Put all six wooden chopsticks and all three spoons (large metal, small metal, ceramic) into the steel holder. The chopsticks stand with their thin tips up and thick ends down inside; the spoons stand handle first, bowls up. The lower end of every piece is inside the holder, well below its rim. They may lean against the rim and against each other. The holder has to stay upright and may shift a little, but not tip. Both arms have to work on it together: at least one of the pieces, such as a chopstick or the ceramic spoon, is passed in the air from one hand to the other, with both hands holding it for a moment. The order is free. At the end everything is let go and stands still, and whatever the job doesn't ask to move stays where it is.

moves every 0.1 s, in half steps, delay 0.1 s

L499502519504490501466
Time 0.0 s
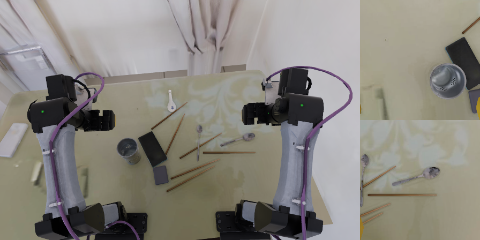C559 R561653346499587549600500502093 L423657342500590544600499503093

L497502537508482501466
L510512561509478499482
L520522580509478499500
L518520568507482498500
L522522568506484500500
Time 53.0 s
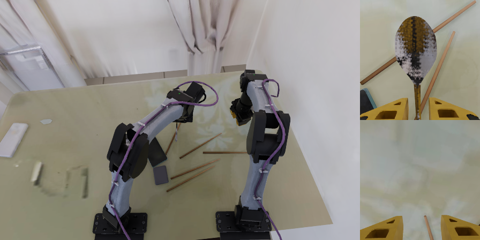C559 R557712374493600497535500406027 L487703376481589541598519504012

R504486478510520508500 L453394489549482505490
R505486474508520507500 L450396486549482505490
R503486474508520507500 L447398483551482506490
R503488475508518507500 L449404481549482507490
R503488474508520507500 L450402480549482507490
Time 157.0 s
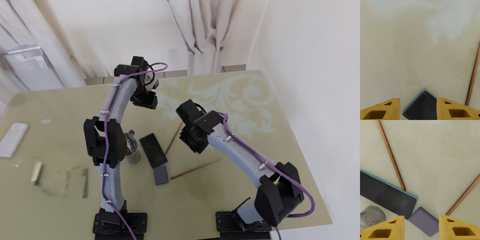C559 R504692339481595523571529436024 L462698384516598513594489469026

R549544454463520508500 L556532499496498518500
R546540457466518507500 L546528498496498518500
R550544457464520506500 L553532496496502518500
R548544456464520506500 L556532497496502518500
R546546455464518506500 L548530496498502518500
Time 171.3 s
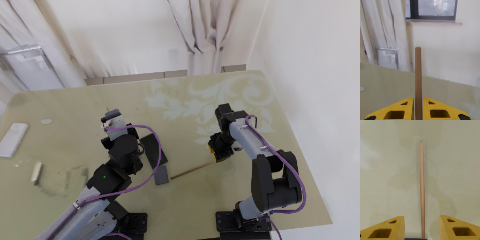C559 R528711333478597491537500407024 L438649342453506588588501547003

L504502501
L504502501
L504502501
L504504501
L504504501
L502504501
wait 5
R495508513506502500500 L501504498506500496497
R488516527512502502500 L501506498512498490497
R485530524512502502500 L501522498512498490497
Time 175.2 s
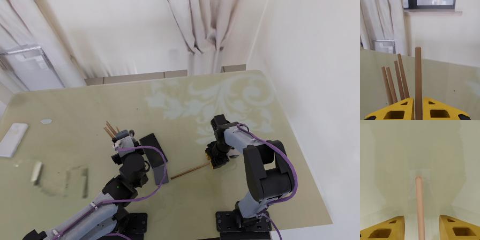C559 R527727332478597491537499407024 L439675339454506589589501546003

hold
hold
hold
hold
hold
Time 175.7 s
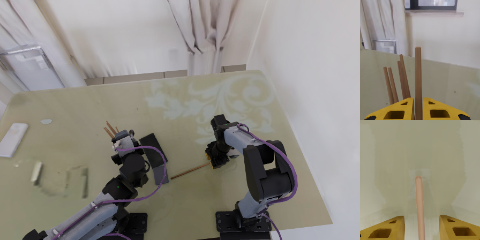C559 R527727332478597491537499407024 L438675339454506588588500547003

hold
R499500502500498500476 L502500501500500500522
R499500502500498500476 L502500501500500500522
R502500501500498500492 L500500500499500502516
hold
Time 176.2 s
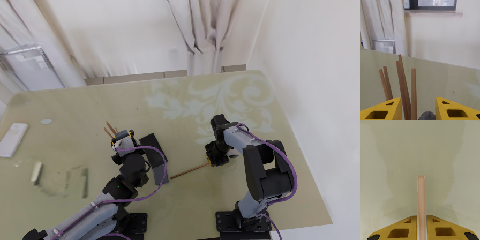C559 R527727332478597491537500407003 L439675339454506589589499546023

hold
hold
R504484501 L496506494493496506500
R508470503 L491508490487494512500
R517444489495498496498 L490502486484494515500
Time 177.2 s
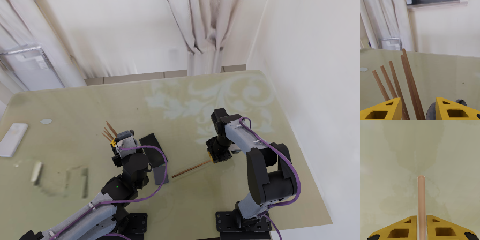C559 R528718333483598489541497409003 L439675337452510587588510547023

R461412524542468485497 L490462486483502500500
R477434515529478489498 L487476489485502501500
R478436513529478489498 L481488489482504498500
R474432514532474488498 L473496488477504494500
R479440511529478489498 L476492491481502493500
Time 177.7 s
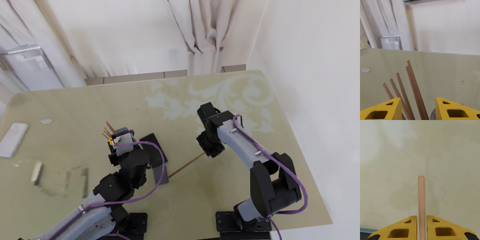C559 R520707337490599505556510418003 L438669336453516587588513545023

R467430514533474491498 L470490489480502491500
R467426515536474490498 L464498487476502489500
R475434516531478492498 L466496488480502491500
R467428515534476493498 L463490484480500486500
R467424515537474492498 L459490483478498485500
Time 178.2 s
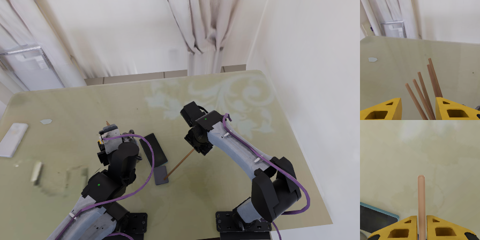C559 R510698339493598520571519432003 L431668335452527583588513546024

R474430514532478493498 L465488485481496487500
R465422515536474494498 L466486483484496486500
R463418519539472493498 L460488481482494485500
R473428516534478493498 L466486481485494488500
R464424517536474494498 L466484481484494490500
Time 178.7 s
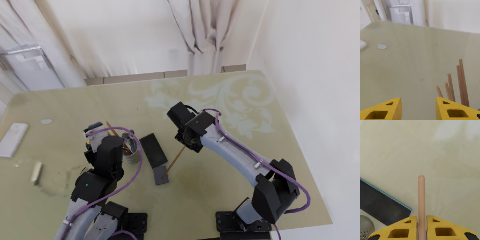C559 R501689341493594534582525449003 L421666332447538576584511553024

R462424518539474493498 L468490482481496489500
R468430518534478493498 L469492485482496491500
R460428517536476494498 L470490483482496491500
R456426522539474491498 L470490483480498491500
R459436519534478493498 L474488484481498493500
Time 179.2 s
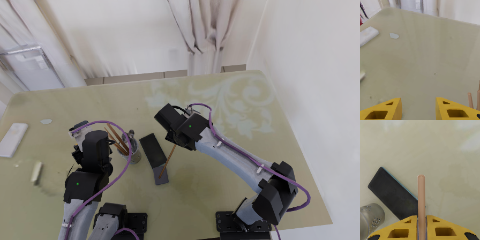C559 R493680341490588547591527468003 L413665329444547568580510559024

R449432522536476494498 L470488483481496493500
R444428524541474494498 L469492480480496491500
R449430524537478497498 L473490481484496492500
R440422523541476498498 L472488479482496491500
R437418526543474499498 L472488479482498491500
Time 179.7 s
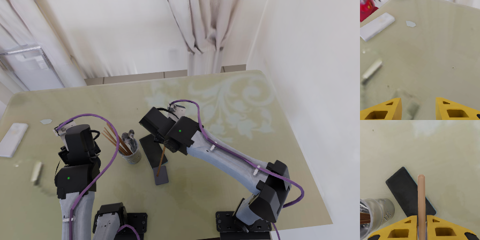C559 R483672341486581557596524489003 L405664326440556558575513565024

R442424525539478499498 L473488480484498492500
R436418523540476500498 L470490478482496491500
R432414522542476501498 L470490478481498489500
R437418520540478502498 L472488479484496490500
R432414516541478504498 L470486478484496490500
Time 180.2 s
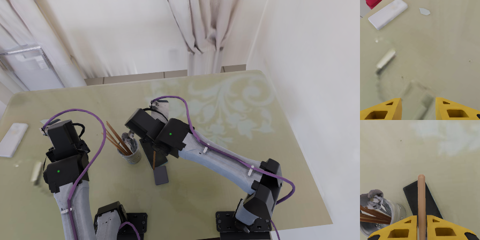C559 R471664342479571567598519511003 L396664322439564546570517570024

R430412517544478503498 L467488475484494490500
R437418515538482506498 L468484478486494491500
R429418512540480506498 L462482475486492491500
R423418512540480508498 L456480473486490491500
R436426513534484511498 L464482476490490492500
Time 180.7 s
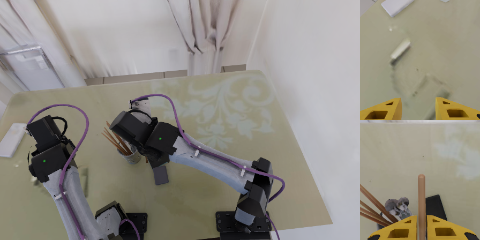C559 R460656341470561573595511529003 L387663318439572533564521574024

R435432510533486510498 L467484479492492493500
R441436510533488510498 L473486480492494493500
R439436510533488510498 L471482481494492493500
R442444508530490511498 L476484483494494493500
R452446510527492512498 L484486486494498493500
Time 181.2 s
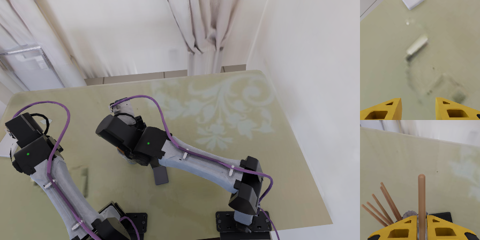C559 R448653340463553576591503542003 L378662315438575523557523579024

R458446510525494513498 L488488487496500494500
R464446510522496515498 L491488488496500494500
R469448510520498514498 L495488492498500495500
R473452509516498514498 L494486493
R476456508514500514498 L490486492498500495500
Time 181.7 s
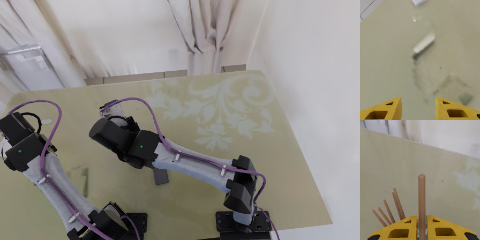C559 R442654340460549578588497547003 L375662313439577519555525580024

R476460506513500516498 L489486490498498495500
R477460504513500516498 L492488493
R482458504511500517498 L500490494
R486458508511502517498 L504490495
R488460509509502516498 L503488497
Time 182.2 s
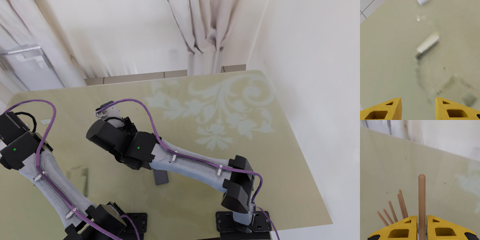C559 R440654340459548578587495549003 L372662312439577516554525581024

R488460509509502516498 L503488497
R490460509509502516498 L503488497
R491462507510502514498 L503490497
R493466506509502512498 L505498498
R497474503505502508498 L504502499
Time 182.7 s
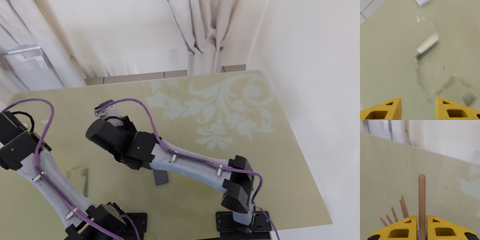C559 R439652341458544579588497548003 L372660312439578517554525580024

R499482502504502506498
R500490500
hold
hold
hold
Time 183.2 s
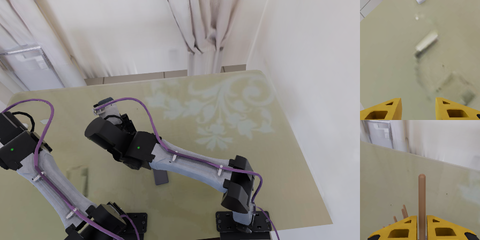C559 R439649341457541581588499547003 L373660312440579517555524580024

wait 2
R494498500501500509498
R487494502504500518498
R487514502506500519498
R494540500503500516498
R504560495502500507498
R511554493500500506498
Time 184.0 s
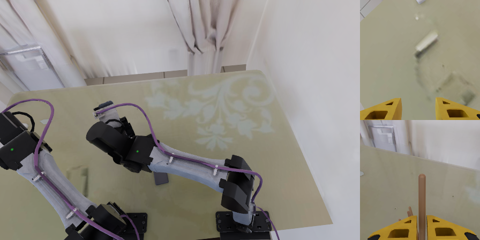C559 R436654342456538581588502547003 L373660312440579517555524580024

R514548490501500504498
R519542490499500504498
R516528491
R516524491
R515522493501500504498
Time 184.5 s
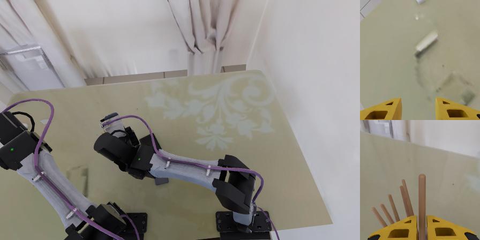C559 R437667341456540581588499548003 L373660312440579517555524580024

R517522494
R517520495
R514512497
R514508497499502504498
R514506497
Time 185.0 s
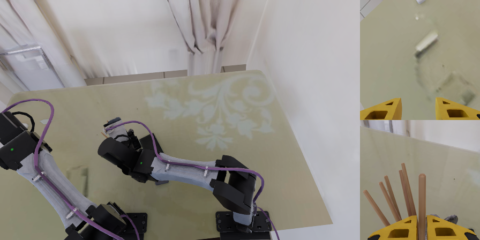C559 R438673340456540580588499548003 L373660312440579517555524580024

R517512495497502501498
R517518495498502499498
R519520494
R517516495
R517512495
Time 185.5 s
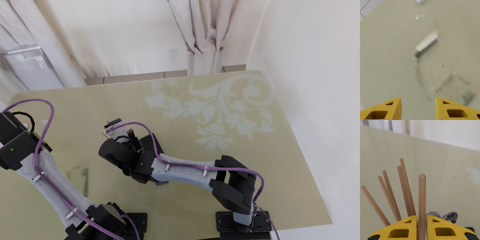C559 R438675340457541580588498548003 L373660312440579517555524580024

R514504497
R514504497
R514504497
R514504497
R511500498
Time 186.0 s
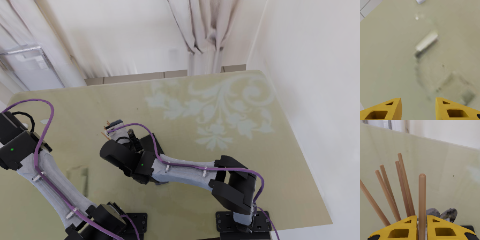C559 R439676339457541580588498548003 L373660312440579517555524580024

R509494499
R505496498
R504500499
hold
R500504500
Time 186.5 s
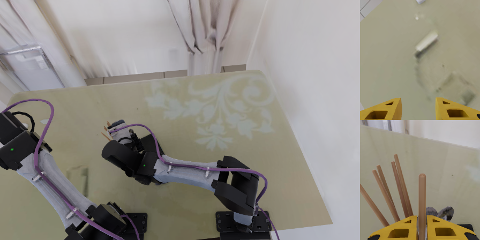C559 R440675339457540581588500547003 L373660312440579517555524580024

hold
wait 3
R500504500499498497522
R500504500499498497522
R500502500499498497516
hold
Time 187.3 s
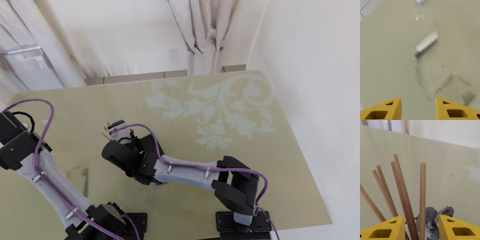C559 R440675339457540581588500547023 L373660312440578517555524580024

hold
hold
R516508491495500485500
R533512485491500473500
R542482479489500471500
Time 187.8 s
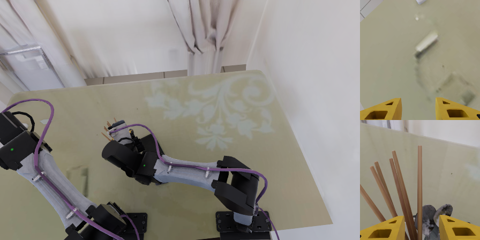C559 R441677339458543580588497547024 L373660312440578517555524580024

R541442477490498475500
R555414501492500486500
R575412523492504493500
R582442543491506495500
R582462560492510493500
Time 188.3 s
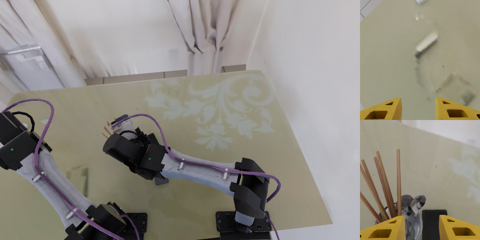C559 R451666339464551578588491546024 L373660312440578517555524580024

R569478557492508493500
R562480551494508493500
R561474550495508496500
R564468553498510499500
R546468538500506500500
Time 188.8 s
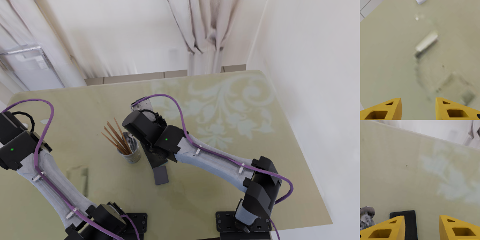C559 R466664351475555579592489537024 L373660312440578517555524580024

R541470534500504500500
R536474530498504499500
R539474533498504499500
R536474530500504500500
R527476520500502500500
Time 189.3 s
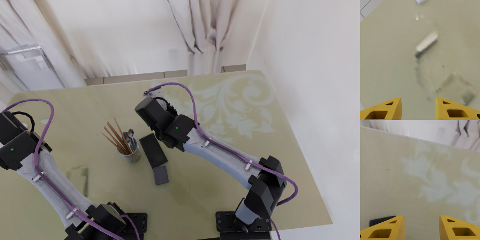C559 R476662359481557580594488531024 L373660312440578517555524580024

R520476516
R516476514501502503500
R515476516
R514474514
R514474514501502503500
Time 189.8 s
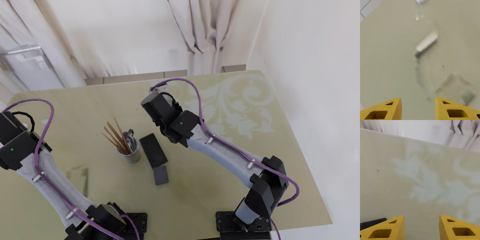C559 R480662362484557580595487528024 L373660312440578517555524580024

R514472514
R510474512
R505478508
R502480505
R499480504
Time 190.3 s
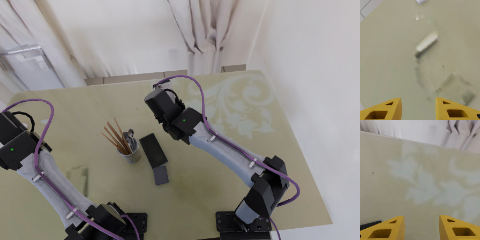C559 R482661364485558580596487526024 L373660312440578517555524580024

R499480504
R499478504
R499482504
R501490503
hold
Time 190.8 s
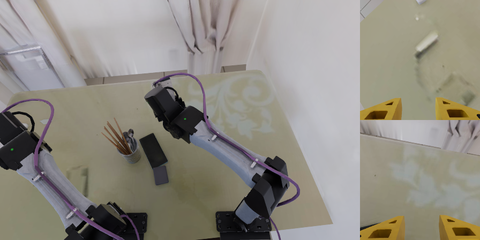C559 R482658364484557581596488527024 L373660312440578517555524580024

hold
hold
hold
hold
hold
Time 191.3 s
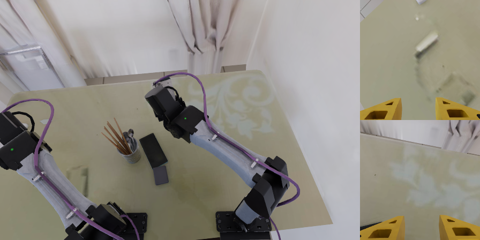C559 R482658364484557581595488528024 L373660312440578517555524580024

hold
hold
hold
hold
hold
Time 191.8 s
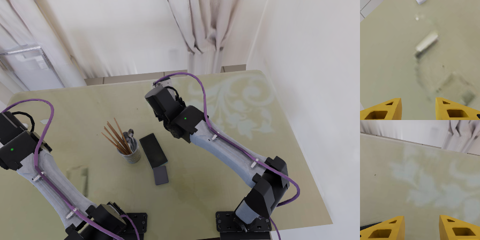C559 R482658364484557581595488528024 L373660312440578517555524580024

hold
hold
hold
hold
hold
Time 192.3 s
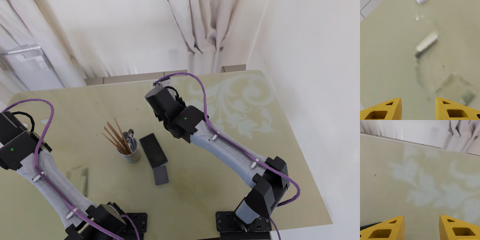C559 R482658364484557581595488528024 L373660312440578517555524580024

done
